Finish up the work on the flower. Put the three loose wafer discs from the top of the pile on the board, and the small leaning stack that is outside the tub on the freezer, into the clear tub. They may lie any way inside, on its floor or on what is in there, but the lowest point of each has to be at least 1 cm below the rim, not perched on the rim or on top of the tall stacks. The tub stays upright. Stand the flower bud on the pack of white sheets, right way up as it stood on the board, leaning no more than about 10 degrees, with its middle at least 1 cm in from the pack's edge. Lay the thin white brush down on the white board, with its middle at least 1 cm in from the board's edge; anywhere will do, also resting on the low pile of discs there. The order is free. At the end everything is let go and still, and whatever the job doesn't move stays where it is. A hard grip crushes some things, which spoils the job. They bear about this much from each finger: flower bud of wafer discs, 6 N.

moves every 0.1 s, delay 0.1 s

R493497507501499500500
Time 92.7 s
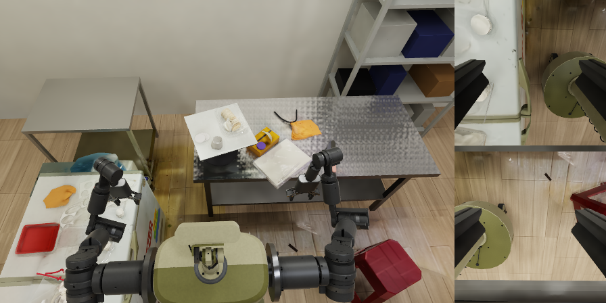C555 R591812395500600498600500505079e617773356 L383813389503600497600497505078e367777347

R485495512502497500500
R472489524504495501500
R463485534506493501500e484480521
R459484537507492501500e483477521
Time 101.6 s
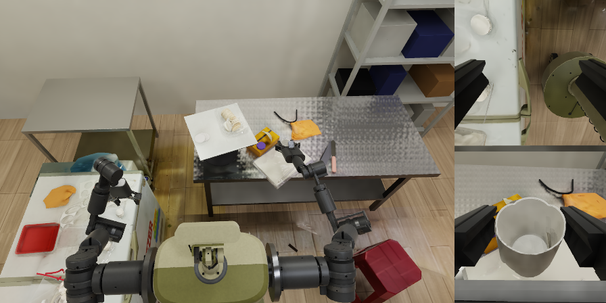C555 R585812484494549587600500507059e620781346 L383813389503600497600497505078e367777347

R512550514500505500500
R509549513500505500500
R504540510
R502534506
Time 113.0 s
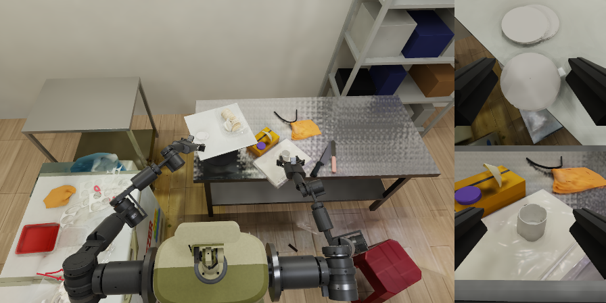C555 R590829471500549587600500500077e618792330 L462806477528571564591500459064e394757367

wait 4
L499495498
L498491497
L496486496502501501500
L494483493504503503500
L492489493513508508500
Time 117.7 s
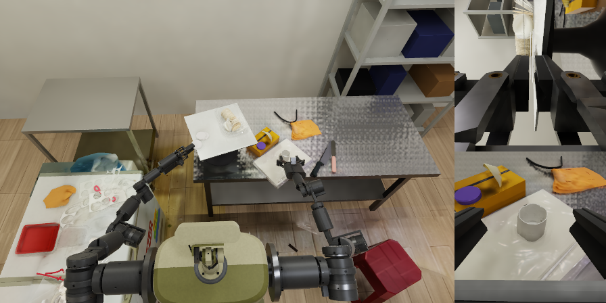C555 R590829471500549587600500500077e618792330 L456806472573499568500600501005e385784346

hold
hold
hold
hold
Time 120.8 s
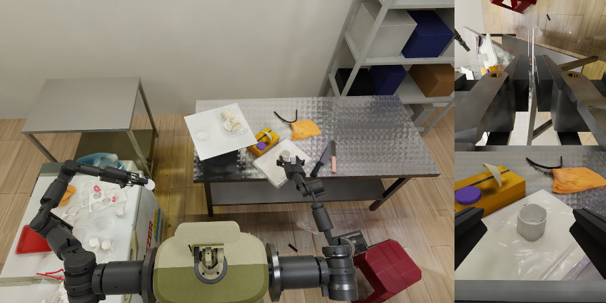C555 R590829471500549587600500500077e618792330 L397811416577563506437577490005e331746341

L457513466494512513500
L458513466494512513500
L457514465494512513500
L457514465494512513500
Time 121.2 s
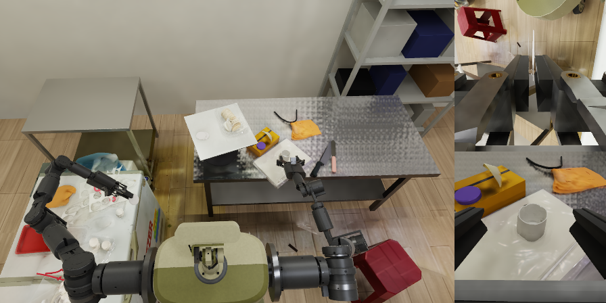C555 R590829471500549587600500500077e618792330 L379818400562577486422563497005e330738343

L457513465494512513500e500500500
L457514465494512513500e500504499
L458514465494512513500
L457514464493513513500
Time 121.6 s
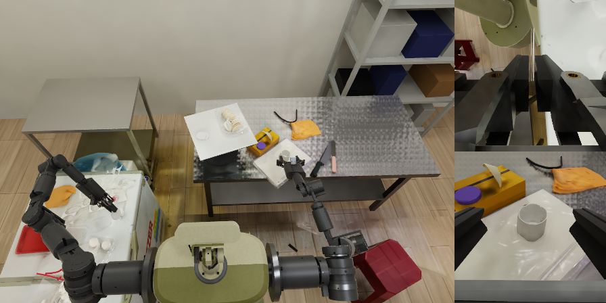C555 R590829471500549587600500500077e618792330 L360824384542585469412546507005e330736343

L457513465494512512500
L458513466494511512500
L469510474495509510500e497511493
L479507483497506507500e497514493
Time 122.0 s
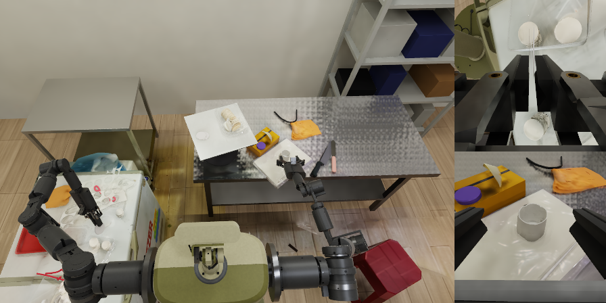C555 R590829471500549587600500500077e618792330 L343830369520587455407531519005e328736341

L489503492499502503500
L497501498
hold
hold
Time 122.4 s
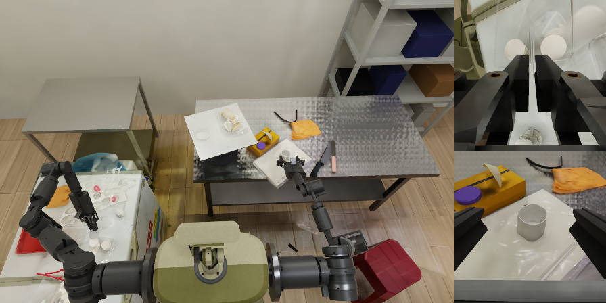C555 R590829471500549587600500500077e618792330 L340831365514587452407528523005e327738338

hold
L499500494501500498500
L499500488503499496500
L497501477505497494500
L496501469506496491500
L494502465507496491500
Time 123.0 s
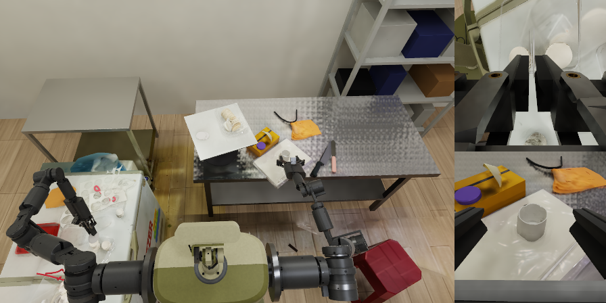C555 R590829471500549587600500500077e618792330 L339831356523588459409535522005e319734326

L495503464507495491500
L495509468505495491500
L495515472504495492500
L498521484504496494500
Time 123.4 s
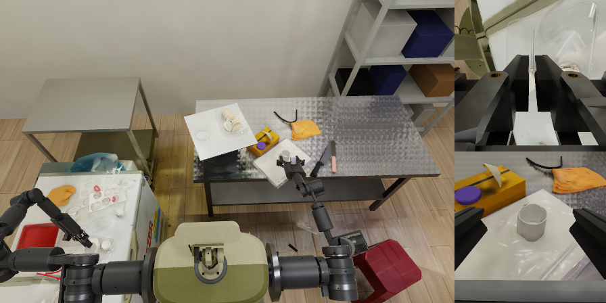C555 R590829471500549587600500500077e618792330 L338834345536588469413544522005e312726311

L501524491502497495500
L502524496502498496500
L502523497502498496500
L501518498
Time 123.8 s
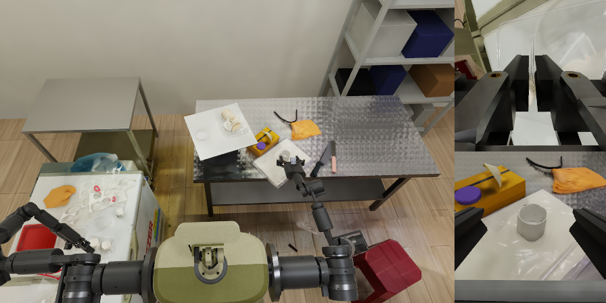C555 R590829471500549587600500500077e618792330 L339844341544586475415549521005e312725309

L501513499
L501508500
L500505500
L500502500
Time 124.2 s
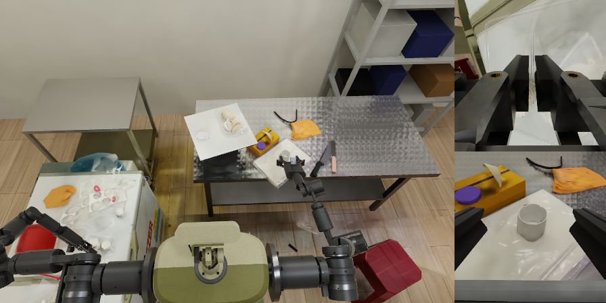C555 R590829471500549587600500500077e618792330 L339849341545586475416550520005e312730309

hold
hold
hold
L500500500500500500521
L500500500500500500521
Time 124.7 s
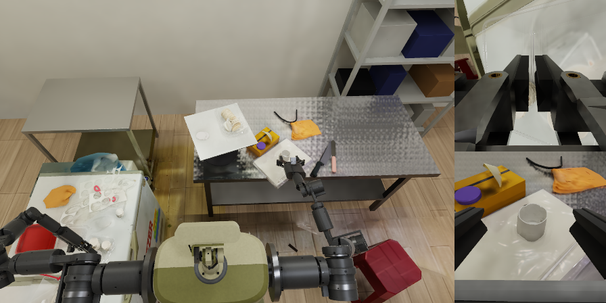C555 R590829471500549587600500500077e618792330 L339849341545586475416550520007e312730309

L500500500500500500516
hold
hold
hold
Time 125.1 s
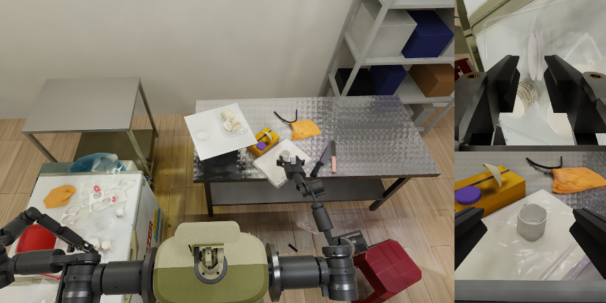C555 R590829471500549587600500500077e618792330 L339849341545586475416550520024e312730309

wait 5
L498497501
L496493502
L495487506
L495482511
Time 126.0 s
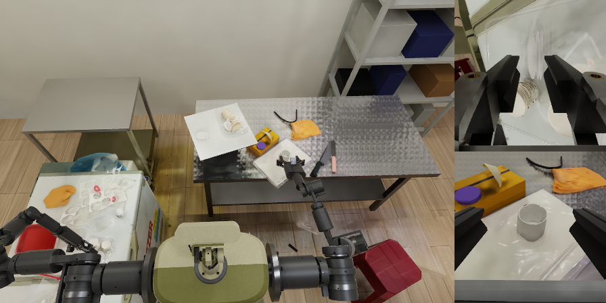C555 R590829471500549587600500500077e618792330 L339847341546585475416551520024e312729310

L505482523500495505538
L515485533499490510538
L521489542499490512528
L524493548500490513509
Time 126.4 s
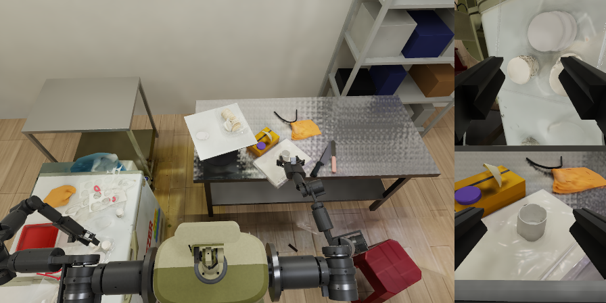C555 R590829471500549587600500500077e618792330 L341840352539589478409542509056e313728312

L523497551500490513500
L519499553500489513500
L521502554500489513500
L519503553500489513500
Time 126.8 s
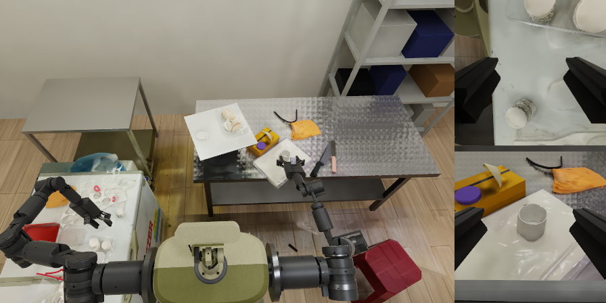C555 R590829471500549587600500500077e618792330 L350840377522596482403520488061e320737327

L521506553500490512500
L521508552499490512500
L515506538499493509500
L512504526500495506500e529512523
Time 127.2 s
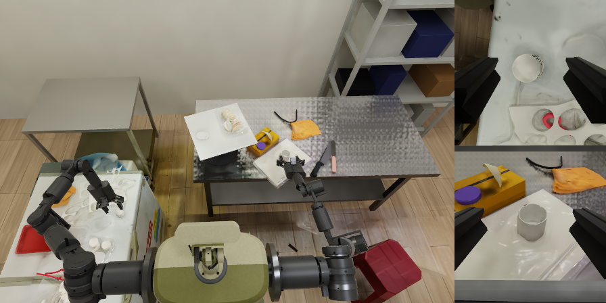C555 R590829471500549587600500500077e618792330 L357842396510598482403505475061e332742344

L505501513500497503500e514510509
L501501502
hold
hold
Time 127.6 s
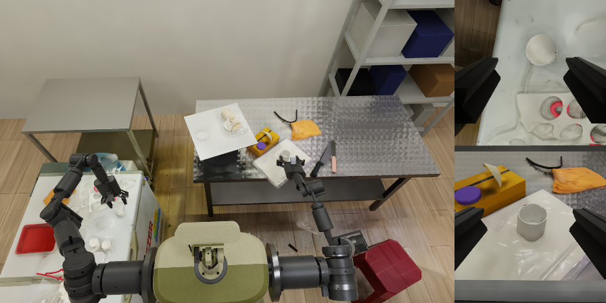C555 R590829471500549587600500500077e618792330 L359843401507598482404501471061e338745350

hold
L499504498
L497508496
L495515493
L495520491
L497520492
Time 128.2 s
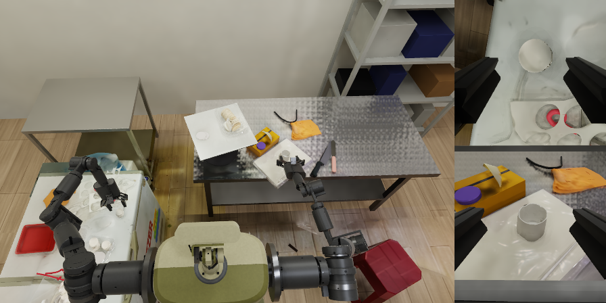C555 R590829471500549587600500500077e618792330 L357847398506598481404501471061e338747348

L498518494
L499517496e502513495
L500516497e503513496
L501512497
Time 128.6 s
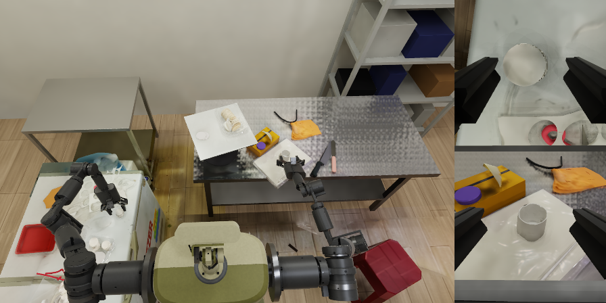C555 R590829471500549587600500500077e618792330 L355855396506598482404500471061e338751346

L501508498
L501504499500500500495
L501501500500500500495
L500500500500501500495
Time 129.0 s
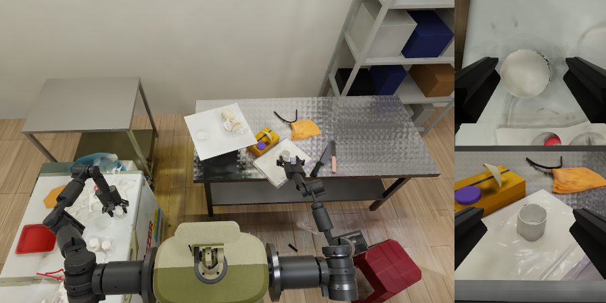C555 R590829471500549587600500500077e618792330 L356858395506598481404500471059e338753346

L500500500500500500490
L500500500500500500490
L500500500500500500490
L500500500501500500490
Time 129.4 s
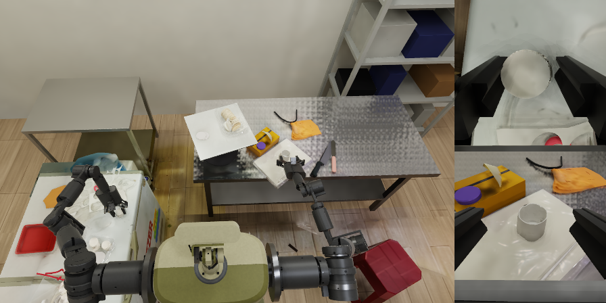C555 R590829471500549587600500500077e618792330 L356858395506598481404500471045e338753346

L500500500500500500490
L500500500500500500490
L499499500500500500490
L500500500500500500490
